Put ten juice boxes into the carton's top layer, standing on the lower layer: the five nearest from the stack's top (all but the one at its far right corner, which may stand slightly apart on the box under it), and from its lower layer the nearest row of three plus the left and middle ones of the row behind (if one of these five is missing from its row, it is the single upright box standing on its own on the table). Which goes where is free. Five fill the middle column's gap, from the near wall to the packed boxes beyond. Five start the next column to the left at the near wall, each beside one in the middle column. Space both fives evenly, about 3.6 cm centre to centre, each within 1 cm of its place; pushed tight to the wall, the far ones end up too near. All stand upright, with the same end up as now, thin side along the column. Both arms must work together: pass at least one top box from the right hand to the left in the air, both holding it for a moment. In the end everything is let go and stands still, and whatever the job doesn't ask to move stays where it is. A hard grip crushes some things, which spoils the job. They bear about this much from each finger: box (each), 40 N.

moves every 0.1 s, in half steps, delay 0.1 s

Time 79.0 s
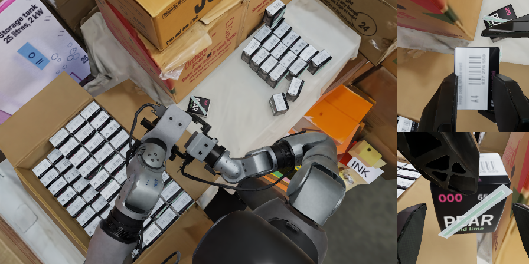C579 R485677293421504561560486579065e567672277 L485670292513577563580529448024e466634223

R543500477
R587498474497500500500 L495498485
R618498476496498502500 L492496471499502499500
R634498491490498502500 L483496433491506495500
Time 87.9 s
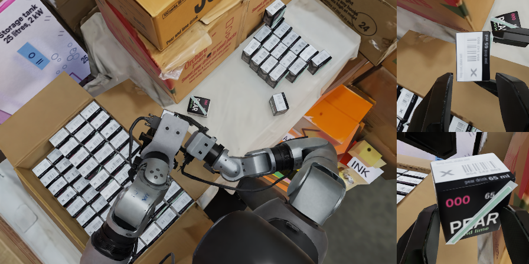C579 R484676294420499560559486579042e567674275 L484663286505573568589527464032e464632219

hold
L500508508500500500517
L502518515500498500517
L501528523500496500509
L495536526500494500500
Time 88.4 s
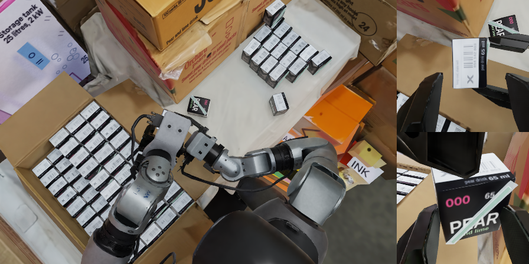C579 R484676294420499560559486579042e567674275 L486664288506573568589527464048e464633221

L495530523
L494526519
L495516509
L496510504
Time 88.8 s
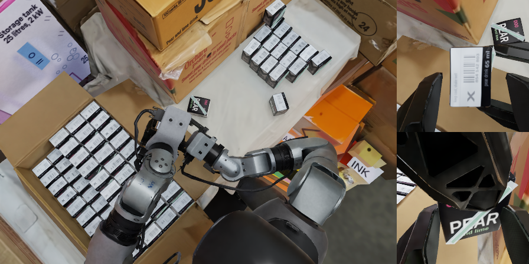C579 R484676294420499560559486580042e567674275 L486669292505573568590526466048e466635223

L497508500
L497508500
L499506499
L499506499
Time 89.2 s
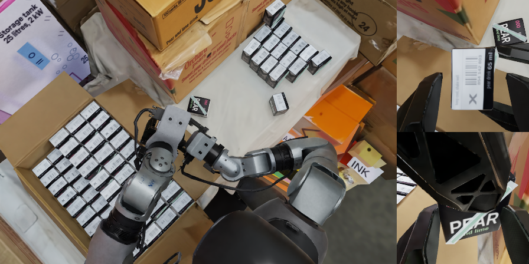C579 R484676294420499560559486579042e567674275 L485669292504573569590527466048e466636223

L499504499
hold
hold
hold
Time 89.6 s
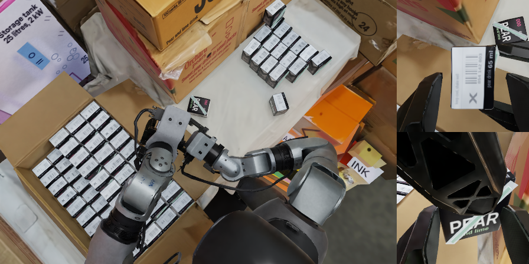C579 R484676294420499560559486579042e567674275 L485670292504573568590527466048e466636223

hold
L500500500500498500470
L500500500500498500470
L501500499499500499482
L504502498499500499494
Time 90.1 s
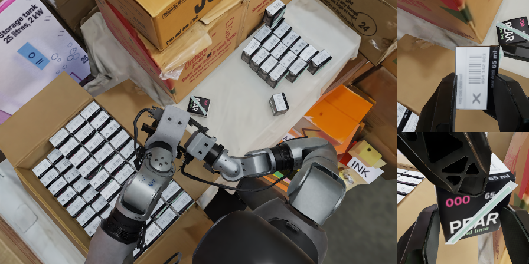C579 R484676294420499559559486580042e567674275 L485669292502573569590528467024e466636223

L503500500499500499495
L503500500499500499495
L504500498500502497495
L503500500501502499505
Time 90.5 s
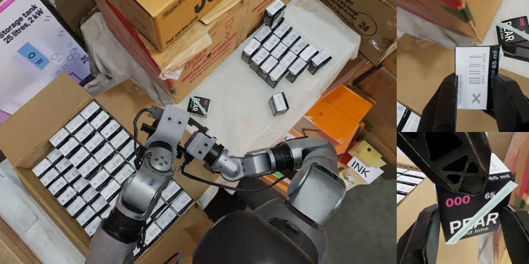C579 R484677294420499559559486580042e567674275 L485670292502573568590527467024e466636223

hold
hold
hold
R500498500500502500525
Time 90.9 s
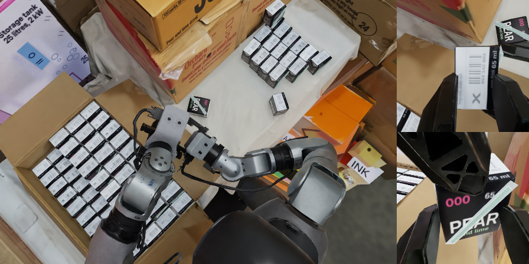C579 R484677294420499559559486580042e567674275 L485670292503573568591527467024e466636223

R500498500500502500525
R500500500500500500515
hold
hold
